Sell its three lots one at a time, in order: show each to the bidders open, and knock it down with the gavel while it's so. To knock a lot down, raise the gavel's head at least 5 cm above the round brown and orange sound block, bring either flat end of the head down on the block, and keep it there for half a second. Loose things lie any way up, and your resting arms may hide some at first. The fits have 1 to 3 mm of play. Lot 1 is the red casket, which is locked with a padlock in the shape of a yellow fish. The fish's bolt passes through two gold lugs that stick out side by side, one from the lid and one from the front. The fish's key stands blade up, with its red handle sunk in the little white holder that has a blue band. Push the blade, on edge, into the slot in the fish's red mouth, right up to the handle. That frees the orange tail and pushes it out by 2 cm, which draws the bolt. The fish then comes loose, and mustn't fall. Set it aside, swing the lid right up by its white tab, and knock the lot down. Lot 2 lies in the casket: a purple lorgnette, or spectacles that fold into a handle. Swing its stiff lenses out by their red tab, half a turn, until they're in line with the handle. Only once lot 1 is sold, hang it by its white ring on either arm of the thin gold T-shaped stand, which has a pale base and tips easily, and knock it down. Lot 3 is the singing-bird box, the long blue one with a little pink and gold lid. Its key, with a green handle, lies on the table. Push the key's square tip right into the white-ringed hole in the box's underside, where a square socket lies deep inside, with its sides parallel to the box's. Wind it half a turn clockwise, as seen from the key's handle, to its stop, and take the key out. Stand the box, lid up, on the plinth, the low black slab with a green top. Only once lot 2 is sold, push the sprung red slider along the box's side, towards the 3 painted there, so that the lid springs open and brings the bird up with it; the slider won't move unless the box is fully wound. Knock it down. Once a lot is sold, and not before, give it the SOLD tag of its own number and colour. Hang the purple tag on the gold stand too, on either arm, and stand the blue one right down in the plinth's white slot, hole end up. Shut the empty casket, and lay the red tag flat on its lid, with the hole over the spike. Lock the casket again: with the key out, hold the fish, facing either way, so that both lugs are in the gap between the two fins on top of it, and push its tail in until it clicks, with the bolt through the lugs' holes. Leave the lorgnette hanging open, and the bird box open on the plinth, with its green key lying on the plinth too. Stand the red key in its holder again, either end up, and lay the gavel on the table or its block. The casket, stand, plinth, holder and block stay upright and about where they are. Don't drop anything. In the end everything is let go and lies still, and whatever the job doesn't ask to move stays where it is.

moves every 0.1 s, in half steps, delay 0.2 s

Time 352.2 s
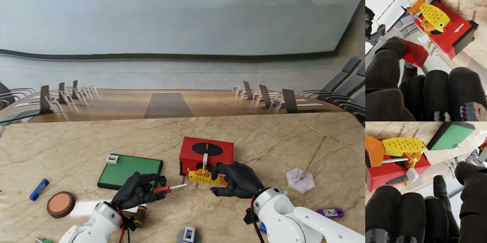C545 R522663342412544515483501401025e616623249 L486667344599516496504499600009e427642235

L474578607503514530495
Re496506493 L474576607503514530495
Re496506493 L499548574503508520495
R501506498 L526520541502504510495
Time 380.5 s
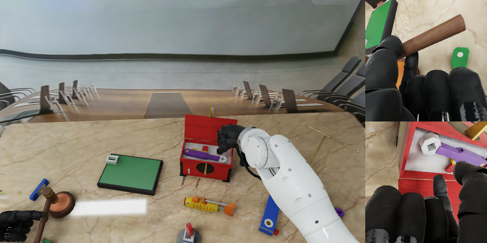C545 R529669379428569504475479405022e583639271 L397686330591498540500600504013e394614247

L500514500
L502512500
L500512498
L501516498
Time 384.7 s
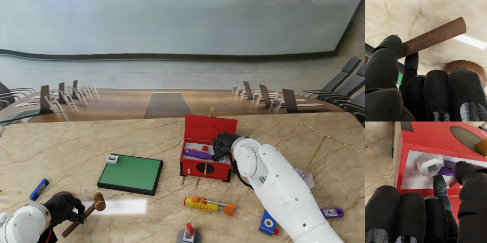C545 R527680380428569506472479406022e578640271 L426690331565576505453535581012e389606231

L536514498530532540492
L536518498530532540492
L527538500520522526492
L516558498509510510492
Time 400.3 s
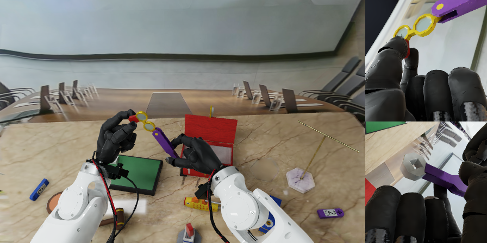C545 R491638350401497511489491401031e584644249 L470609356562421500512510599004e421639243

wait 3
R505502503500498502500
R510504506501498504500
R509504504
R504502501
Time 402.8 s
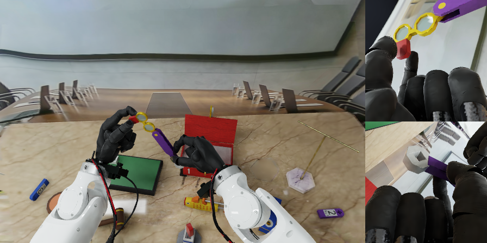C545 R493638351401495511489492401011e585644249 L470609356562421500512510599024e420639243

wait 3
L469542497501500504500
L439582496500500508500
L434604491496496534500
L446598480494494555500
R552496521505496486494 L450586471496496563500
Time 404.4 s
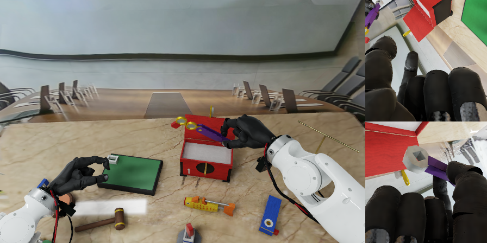C545 R533638367411545507501516401011e610627257 L446654344599512507491515599024e398620230

R559508525527492438494 L462574470498496562500
R550508521525490439494 L465574465496496563500
R548508520525490439494 L467574465496496561500
R543508519525490439494 L467576465496498561500
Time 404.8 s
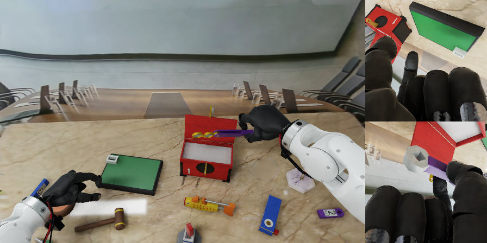C545 R548641373444581515521531407011e617618262 L437671337580559509481510598024e393612225

R539510516525490439494 L469576464496498561500
R539510516525488439494 L471576466496498561500
R539510516524488437494 L473576465498498560500
R539510516525490439494 L487546478498500533500
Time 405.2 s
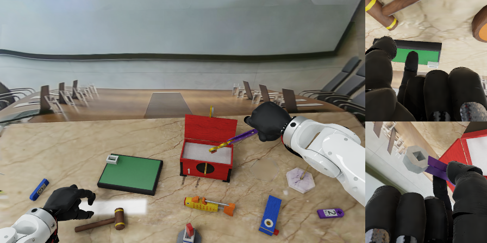C545 R556643376478594527540534415011e620613264 L430685332550586510477503597024e391609224

R536510514525490439494 L504516491497500507500
R538514514525490439494
R539514516525488439494
R541516515523490439494
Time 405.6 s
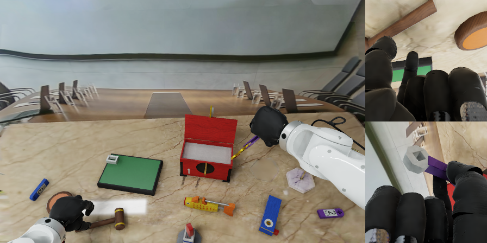C545 R567646380524585547562524425011e621610266 L428690329537592509476500597024e392609224

R542516515523492439494
R542518515522490437494
R543520517522490437494
R527514508512494464494
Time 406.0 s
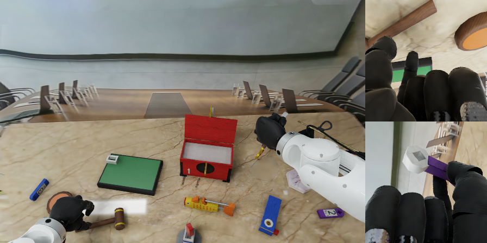C545 R575648384553557563574505433011e621608266 L428690329537592509476500597024e392610224

R506508501503500493494
R499496502
R499496502
R499496502
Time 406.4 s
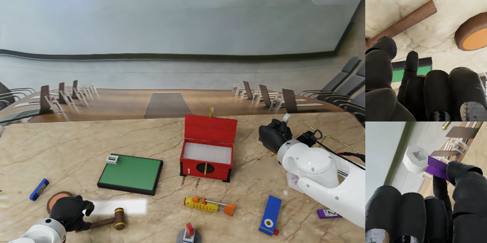C545 R578650384557550565575500434011e621608267 L428690329537592509476500597024e392610224

R499496502
R499496502
hold
hold
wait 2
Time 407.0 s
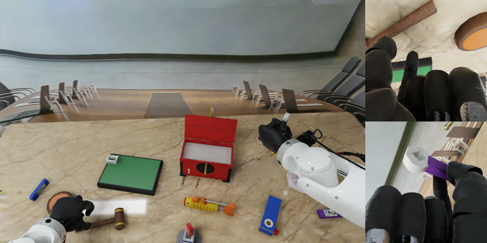C545 R578650385557550565575501434011e621608267 L428691329537593509476500597026e393611224

R513506503 L507520503500500500510
R524510507 L513536503500500500510
R524510507 L513532501500498498506
R522510505 L511524502
R520510506 L507522504
R522510505 L507524503
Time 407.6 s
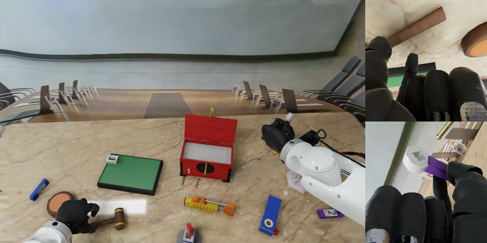C545 R581651386557550565575501434011e622608267 L431696330537592509476500597033e395615225

R517508502 L505516503
R510506500 L505514503
R504504499 L505514503
R501504498 L504514501
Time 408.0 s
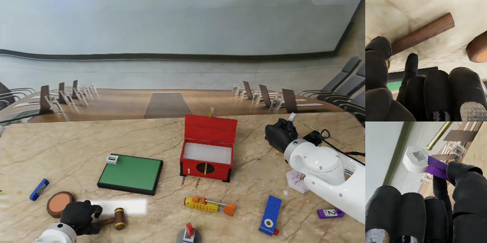C545 R584652387557550565575501434011e622608267 L432700330537592509475500597033e397618225

R501504498 L504514501
R501504498 L504512501
R501504498 L502508501
R501504498
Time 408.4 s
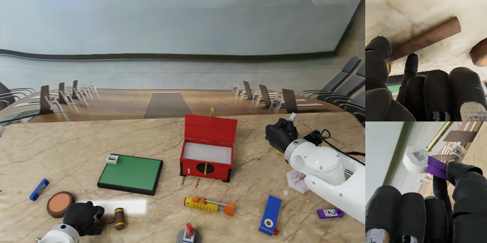C545 R584652387557550565575501434011e622608267 L433702330537592509475500597033e398620226

R501504498
hold
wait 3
R503500493502502500494 L500500500499500502465
R503500487 L500500500499500502465
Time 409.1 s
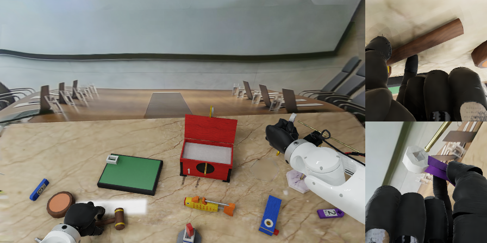C545 R584652387558549565575501433011e622608266 L433703330537592509475500597022e398620226

R503502487 L500500500500500500492
R506500490 L500500498500500500491
R508500490 L500500498500500500491
R508500490
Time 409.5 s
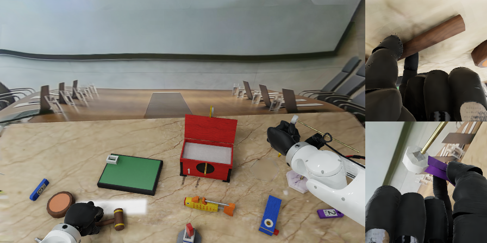C545 R586653385558549565574501433010e623607265 L433703330537593509475500597012e398620226

R508498490 L494452499495496495491
R510498491 L487402499491490488491
R514498489 L471406507484480475491
R515498486 L462446503473472465491
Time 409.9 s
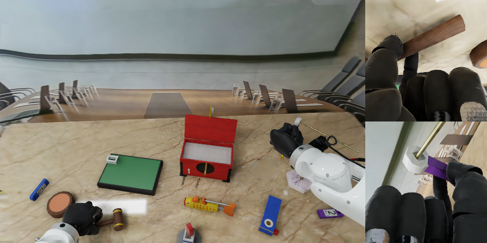C545 R587653383558549565574501433010e624605263 L432694330541591507471506596012e396617225

R517498484 L453470503468468460491
R517498484 L450474506470468460491
R515502486 L446476505470466460491
R510506489 L448476506470464460491
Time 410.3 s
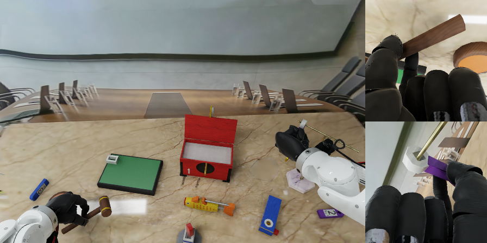C545 R592653379558549565574501433010e626603261 L424686329569573499457542580012e392611225

R503504495 L448476508468464460491
L448476508468466460491
L447476508470464460491
L448476508470464460491
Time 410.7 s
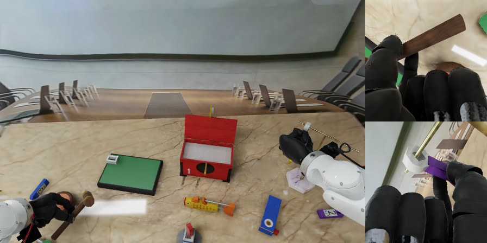C545 R593654378558549565574501433010e627602259 L416682329585552502457569558012e392611227

L450478506470464458491
L450476507470464458491
L450478506468464458491
L452480505468464458491
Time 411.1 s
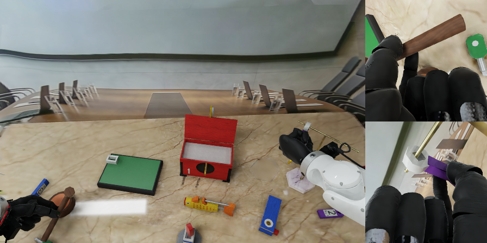C545 R593654378558549565574501433010e627602259 L407677329595526516471591530012e392612233

L452480505468464458491
L452480505468464458491
L471486507482478475491
L489496507496494493491
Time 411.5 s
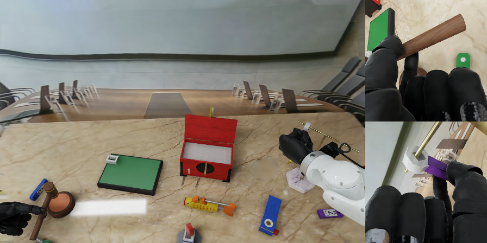C545 R593654378558549565574501433010e627602259 L398673329593503537497600501012e392613239

hold
hold
hold
hold
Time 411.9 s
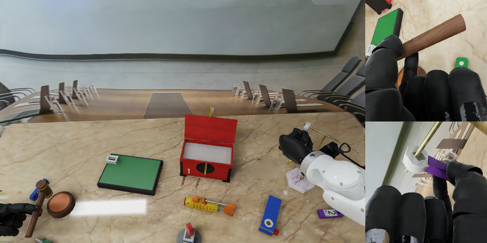C545 R593654378558549565574501433010e627602260 L397673329592500539500600500012e392612242

R500500500500502500530
R500500500500502500530
R500500500500500498520
hold
hold
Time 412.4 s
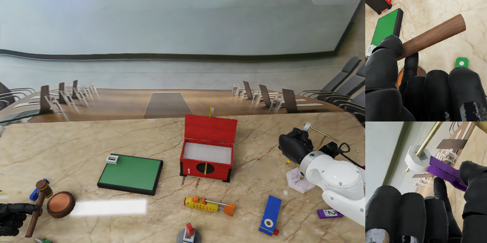C545 R592653378558549565574501433033e627602260 L397673329592500539500600500012e392613242

hold
hold
hold
hold
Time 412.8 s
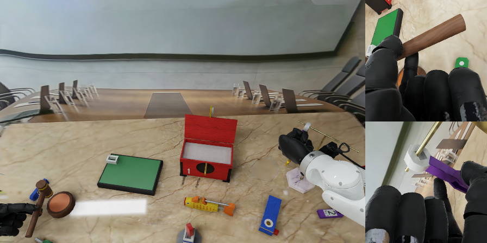C545 R592654378558549565574501433033e627602260 L397673329592500539500600500012e392613242

hold
hold
R486490485
R472480468
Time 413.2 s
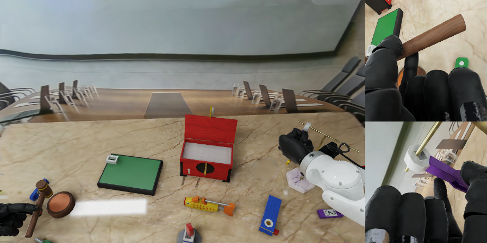C545 R592653378559548565574501432033e627601259 L397673329592500539500600500012e392613242

R440474454499496502500
R420470449498494500500
R396476487502482500500
R383488525502472500500
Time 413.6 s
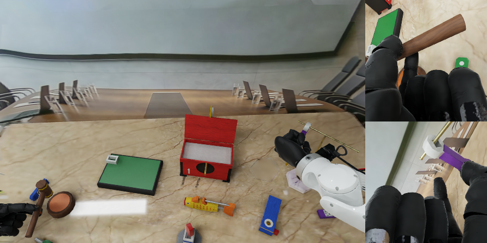C545 R583647371558548565574500433033e627601259 L397673329592500539500600500012e392613242

R381492546502470501500
R386488549504470499500
R388490549504472499500
R386490549504472499500
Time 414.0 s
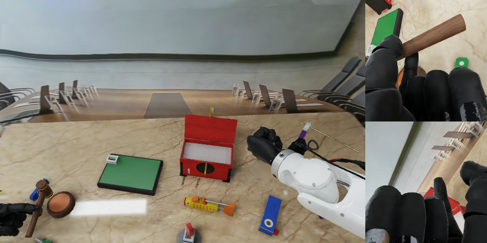C545 R559646377543546577587500451033e621608266 L397673329592500539500600500012e392613242

R386490549504472499500
R386490549504472499500
R384488550504470499500
R384488550504470499500
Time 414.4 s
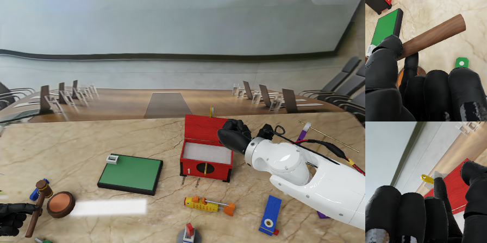C545 R532644388524544587596500473033e610614280 L397673329592500539500600500012e392613242

R434492532502484500500
R482496512
R503502503
hold
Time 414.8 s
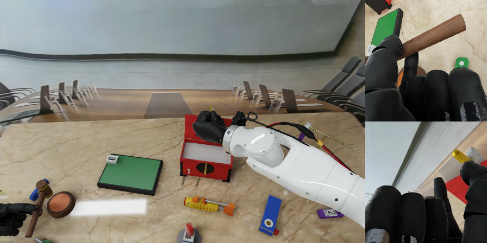C545 R521643393516543589598500483033e602615287 L397673329592500539500600500012e393613242

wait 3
R502508516500500500493 L500530500504498499491
R505514530500500500493 L500556500506498499491
R509514531 L502560500
R508512525 L500546502503498497491
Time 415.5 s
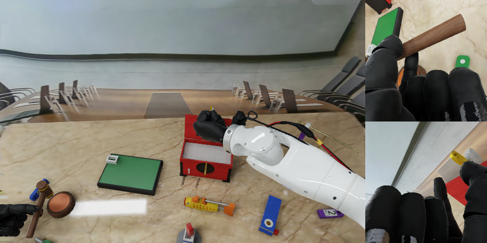C545 R522645396516543589598500483030e601615288 L397680329592499539500600502012e394615244

R505510521 L499538504
R502508518 L500538502501498498491
R504506516 L500528502
R503506512 L500522502501498498491
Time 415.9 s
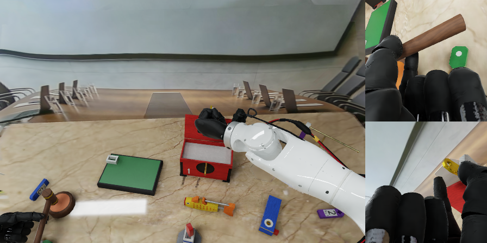C545 R523646400516543589598500482030e599615290 L397688329592497540501600504012e397619247

R502502508 L500512502
R500502508 L500510502
R500504510 L500512500
R501506512 L500514500
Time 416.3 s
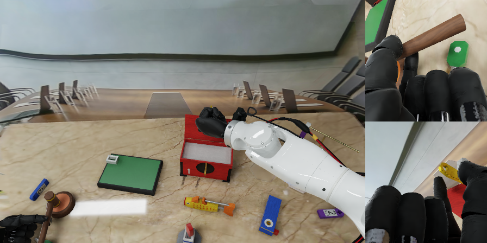C545 R523647402516543589598500482030e597615291 L397690329591496540502600505012e399620250

R501506514 L500514500
R501506514 L500514502
R502504508 L500510502
L500506500
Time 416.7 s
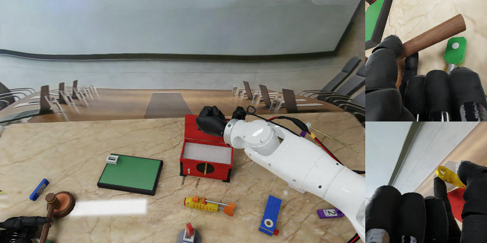C545 R523648405516543589598500482030e596615292 L397693330591496540502600505012e400621252

hold
hold
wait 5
R500500500500500500472 L508476498502506508492
R500500500500500500472 L514448499503510514492
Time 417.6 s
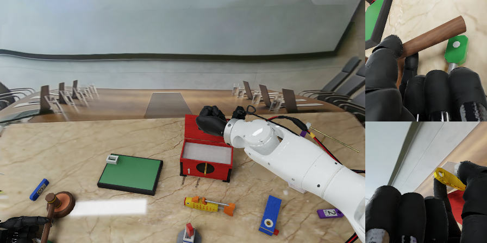C545 R523649405516543589598500482030e595615292 L397693330591496540502600505012e399620250

L529456499519524528492
L539486501530534542492
L551500498533538544492
L551500498535536543492
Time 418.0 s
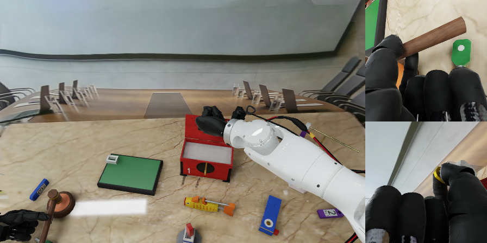C545 R523649405516543589598500483002e596615292 L401688330595512528483597516012e396618241

R497494470498500500500 L551500500535536545492
R492490440494500501500 L553500498535538545492
R486496423490498502500 L553498498535538543492
R486502421490498502500 L553500498533536544492
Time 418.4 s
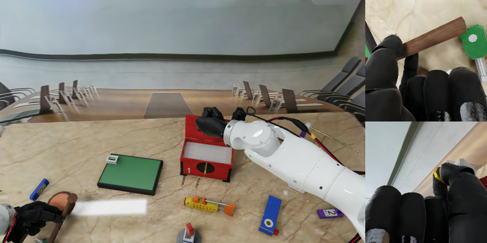C545 R522648399516545588598500482002e598615290 L410690330591540510460579546012e394616232

R486512423490500502500 L555502497533536544492
R487520425490500502500 L557502497533538544492
R485530427490498502500 L555504497533538544492
R486540429490498502500 L557504497532538542492
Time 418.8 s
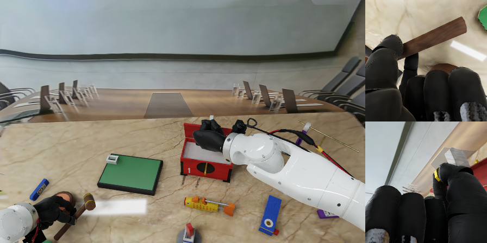C545 R520650385515551585598499482001e604616284 L419691331574567502453549573012e393613228

R486552431490500502500 L557506497532536542492
R489558435488500503500 L555506497533536544492
R489564443488498501500 L544526496524528533492
R491568451488498501500 L536546498518520523492
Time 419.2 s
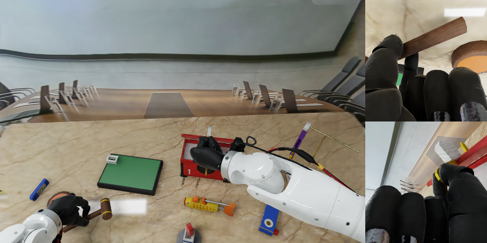C545 R518657373515555582598500482002e607618279 L429693331548588505465513593012e394614226

R493568461488498501500 L516552500509508510492
R496568466490500500500 L506546501
R498558476492500500500 L499522504
R502556481492500500500 L501504504
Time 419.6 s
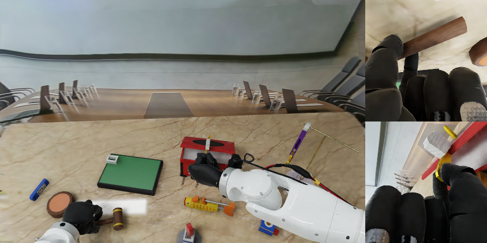C545 R516669365513560579599501483003e606621276 L433702330539592509472503596012e396618227

R503548487492500500500
R504544489493502497500
R504528493
R503516495
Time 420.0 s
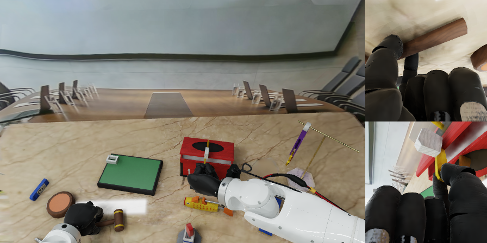C545 R515675363512563577599501484003e605623275 L433703330539592509472503596012e397619227

R503512497
R503510497
R503510497
R503508497
